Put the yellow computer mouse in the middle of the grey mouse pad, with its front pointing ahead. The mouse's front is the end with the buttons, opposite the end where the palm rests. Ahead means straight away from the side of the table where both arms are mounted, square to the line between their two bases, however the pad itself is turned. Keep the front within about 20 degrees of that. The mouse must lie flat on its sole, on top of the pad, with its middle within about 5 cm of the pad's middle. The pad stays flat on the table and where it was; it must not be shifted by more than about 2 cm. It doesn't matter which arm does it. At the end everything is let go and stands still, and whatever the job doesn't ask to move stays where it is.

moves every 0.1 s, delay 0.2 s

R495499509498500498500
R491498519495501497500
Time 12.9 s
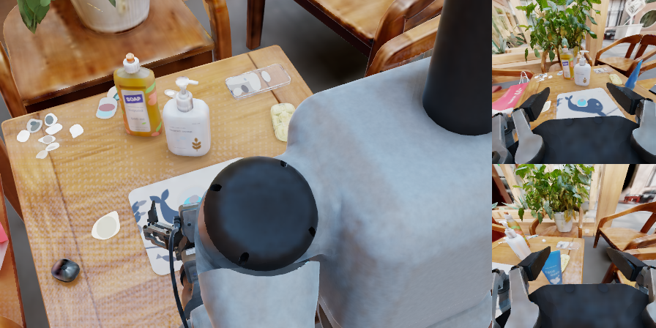C551 R553702468448525582585503553101e636681328 L473705403478527594597498523100e508650250

R481490534491502494500e494532556
R475487542486503491500e482542581
R471481540486503490500
R472482535485504491500
R477501527480504486500e547448683
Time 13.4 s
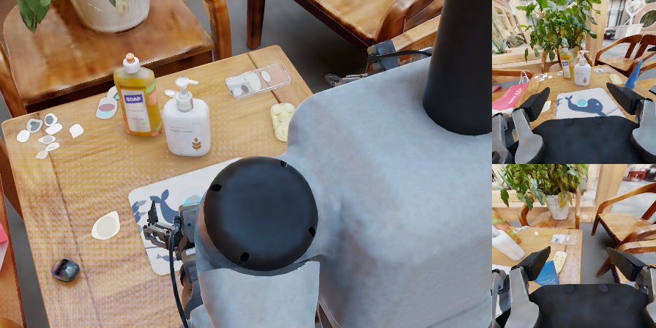C551 R547703481455545578588504548101e634691351 L473705403478527594597498523100e508650250

R481510526476505482500e512442673
R488517524473507479500e486444650
R492519522473508478500e465450626
R492522517473508479500e452461597
R489523513475507483500e450465576
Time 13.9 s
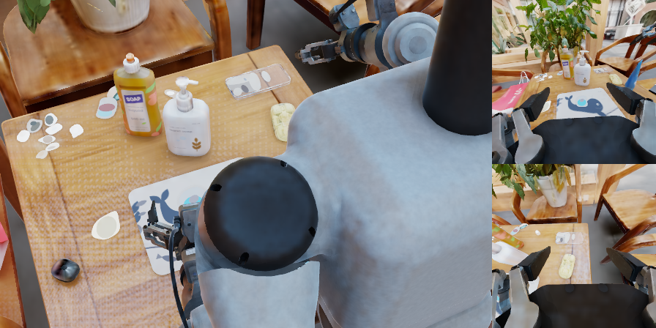C551 R534703489465569564590508542101e641681406 L473705403478527594597498523100e508650250

R484526507478506488500e462457562
R487532502481506491500
R491539499481507491500
R489545494480507492500e466478526
R490546494481507493500
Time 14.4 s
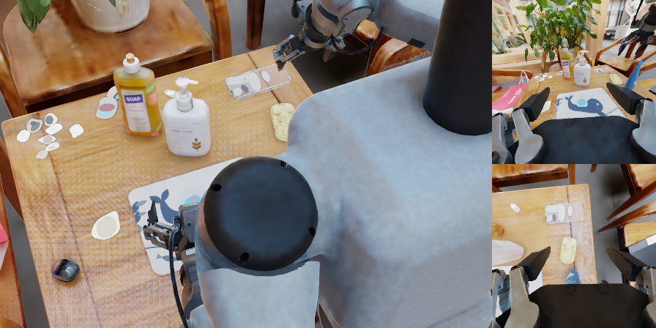C551 R528717489488594531595503530101e623665438 L473705403478527594597498523100e508650250

R491547493482506494500
R495537494487505496500e474494508
R499525498491504497500e484488509
R501510503497502498500
R500503502
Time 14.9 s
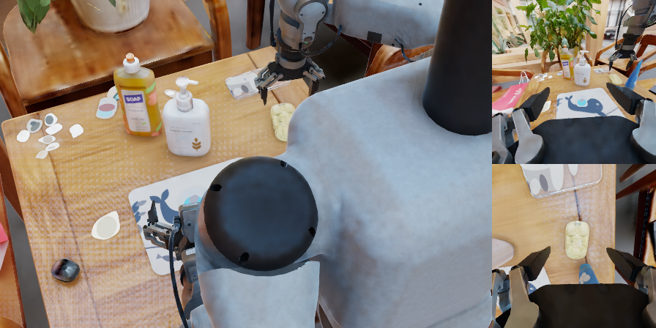C551 R522738484498600502598502521101e608660445 L473705403478527594597498523100e508650250

hold
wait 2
R497512496500501500491
R495523491500502500491
R497527490499501499493e496498502
R499523493e497492505
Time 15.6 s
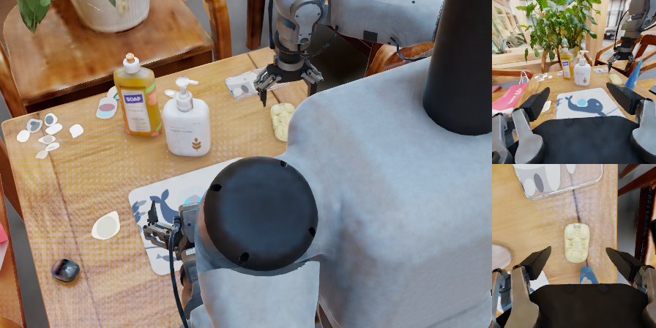C551 R522741485499600501598501519097e606658446 L473705403478527594597498523100e508650250

R502513501
R502510501
R501505501500501500460e499492504
R501503499499500500460e500492504
R502500502500500499460
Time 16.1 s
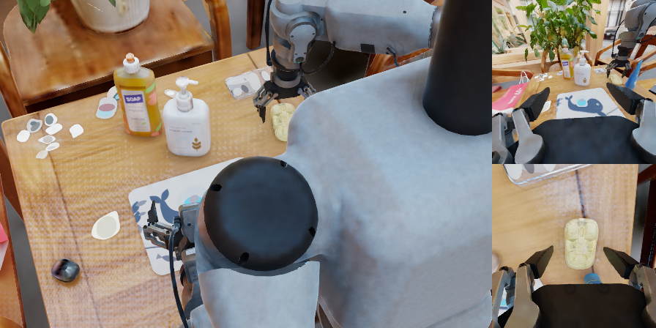C551 R521750482499600500598501518088e604658447 L473705403478527594597498523100e508650250

R502500502500500500460
R501500501500500500460
R501500500500500500460
R501500500500500500460
R501494500
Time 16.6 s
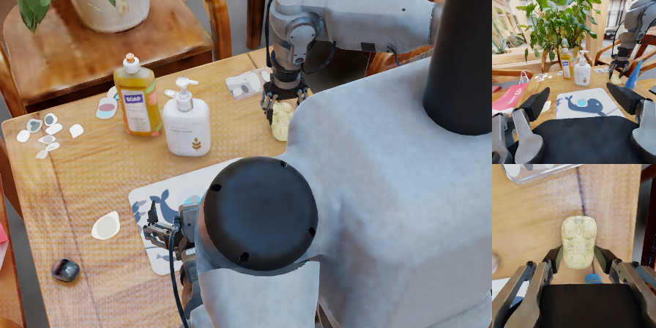C551 R521750482499600500598501518059e604656448 L473705403478527594597498523100e508650250

R501488500
R499480501
R497475501e503478510
R497478502e502476511
R499484503
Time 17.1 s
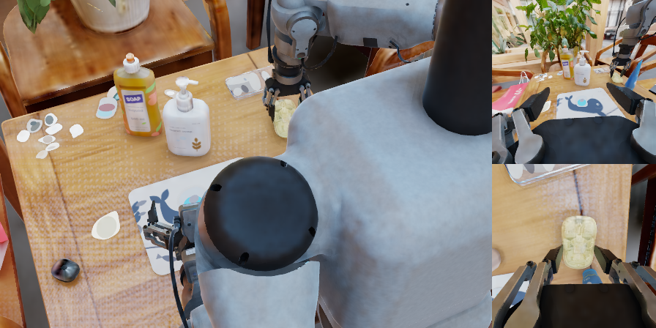C551 R522746482500600499598501518059e605654448 L473705403478527594597498523100e508650250

R500493500
R500497499
R500499500
hold
hold
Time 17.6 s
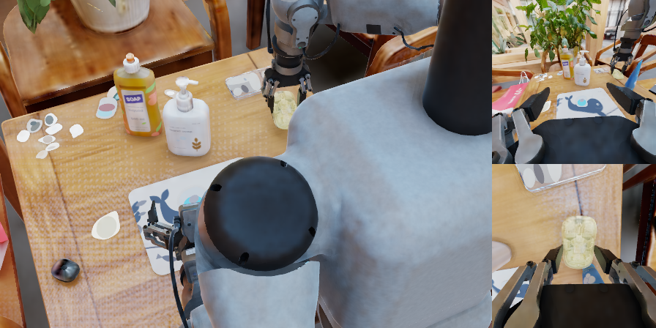C551 R521741482499600500598501518059e605648451 L473705403478527594597498523100e508650250

R492495497
R485491494
R467485483500498500490
R456481475500497500490e468492504
R457480461500495501490e472492504
R470482454501494500490
R486489443500492500490
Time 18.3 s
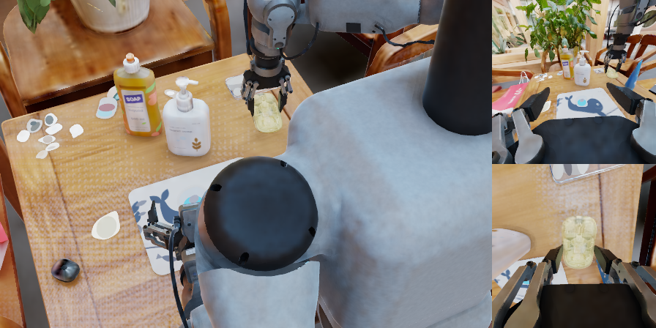C551 R509735474499600500598501520059e598647452 L473705403478527594597498523100e508650250

R494493436500491501490
R496503436500492500490
R491511437499492500490
R477519443499492500490e472506495
R468523451500494500490e461506493
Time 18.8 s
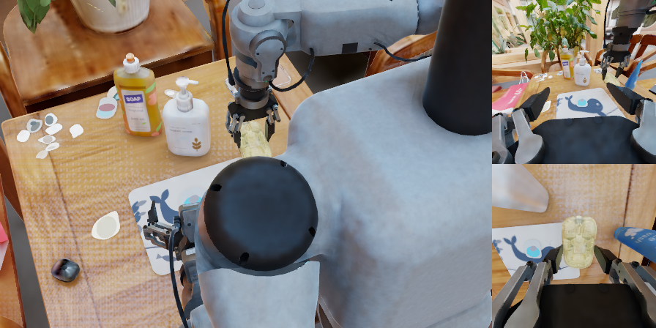C551 R502731447499600501595500531059e592648451 L473705403478527594597498523100e508650250

R461525463500495500490
R458527470500496500490
R468523481
R479517488
R491515498
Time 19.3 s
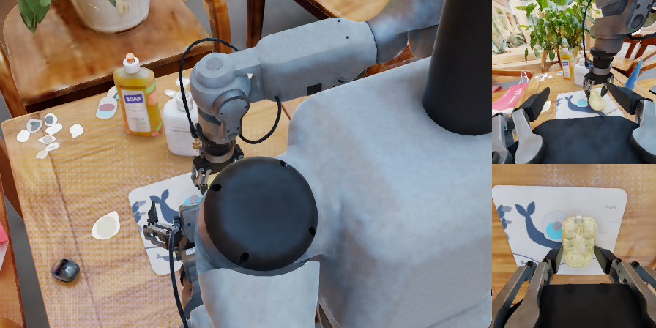C551 R487741428499600500592501539059e575653447 L473705403478527594597498523100e508650250

R497516498
R500513499
R500508499
R499503499
R500502499
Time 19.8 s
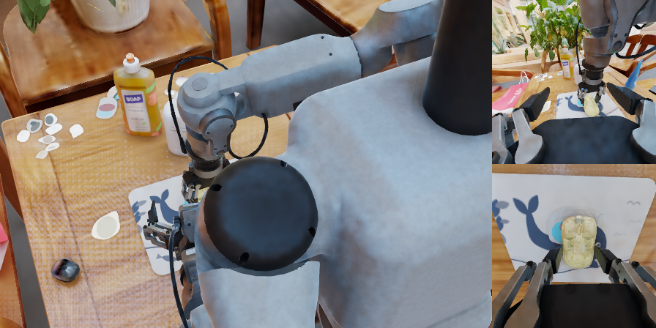C551 R482749425499600500592500539059e569656443 L473705403478527594597498523100e508650250

R500502499
R500502498
R500502499
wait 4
R500501499500500500520
R500501499500500500520
R500501499500500500517
R499498500500500500506
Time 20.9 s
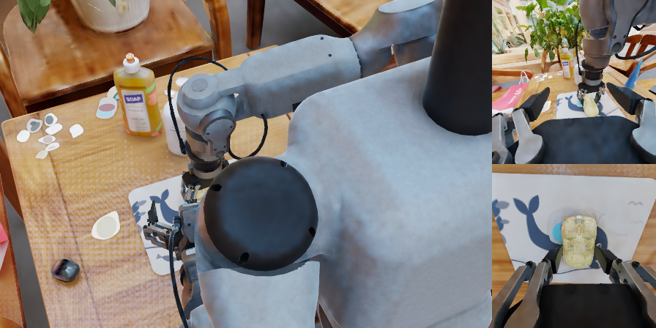C551 R481749425499600500592501540060e569656443 L473705403478527594597498523100e508650250

R499498501
R499498501
hold
R499491500
R500483500
R499468500
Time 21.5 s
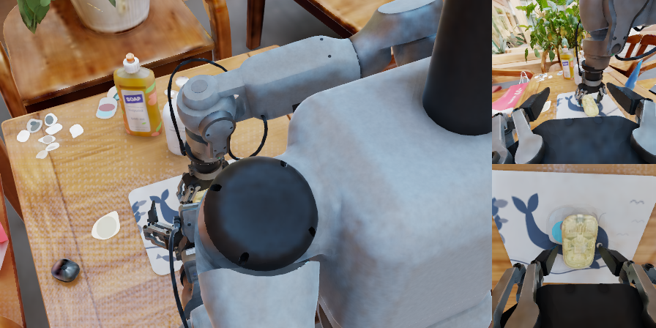C551 R482749425500600500592500540077e569656443 L473705403478527594597498523100e508650250

R499459501
R498456501
R498459501
R499473501
R499484501e500483507
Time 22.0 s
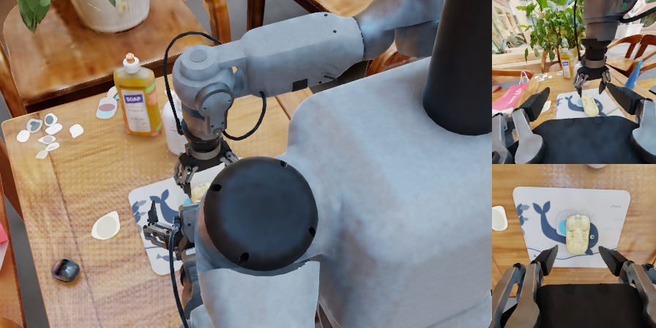C551 R482735425500600500592500540077e569651446 L473705403478527594597498523100e508650250

R501494500e500487505
R501497503
hold
hold
hold
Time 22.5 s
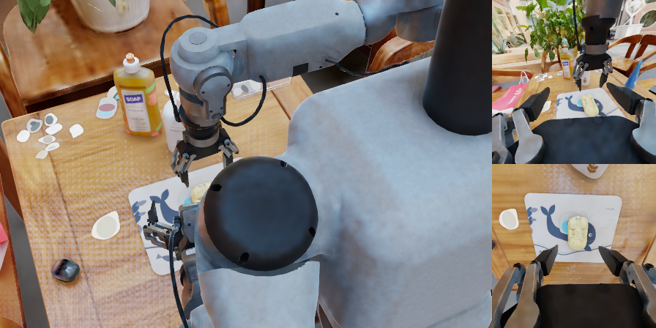C551 R481727425499600500592501540077e569645448 L473705403478527594597498523100e508650250

hold
hold
hold
hold
hold
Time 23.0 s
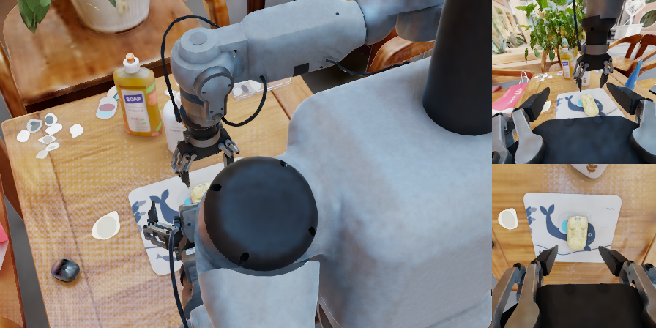C551 R481727425499600500592500540077e569645448 L473705403478527594597498523100e508650250

hold
hold
hold
hold
hold
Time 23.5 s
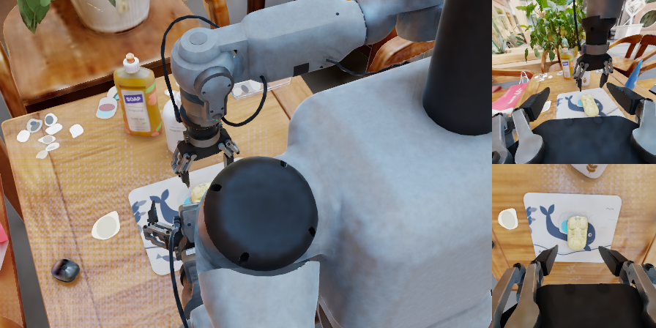C551 R481727425499600500592500540077e569645448 L473705403478527594597498523100e508650250

hold
hold
hold
hold
hold
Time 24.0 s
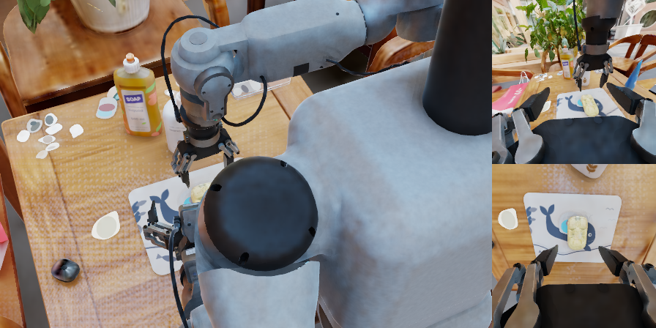C551 R481727425499600500592500540077e569645448 L473705403478527594597498523100e508650250

done
